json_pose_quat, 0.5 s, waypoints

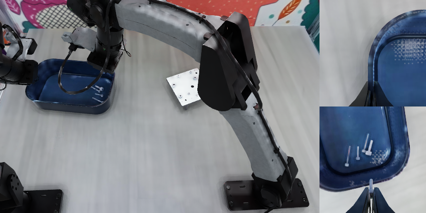R 331 101 128, 18 24 -96, 94 -34 9, 6. L 366 330 51, 45 -11 -89, -14 -99 5, 4. Camera -118 -12 636, 53 -5 -85, -5 -100 3
{"right": {"position": [0.331, 0.101, 0.128], "rotation": [0.046, -0.806, -0.572, -0.143], "gripper": 0.006}, "left": {"position": [0.366, 0.330, 0.051], "rotation": [0.042, 0.969, -0.061, 0.234], "gripper": 0.004}}

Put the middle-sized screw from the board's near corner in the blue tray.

{"right": {"position": [0.334, 0.159, 0.039], "rotation": [0.077, -0.831, -0.520, -0.181], "gripper": 0.000}, "left": {"position": [0.365, 0.334, 0.051], "rotation": [0.038, 0.970, -0.058, 0.234], "gripper": 0.001}}
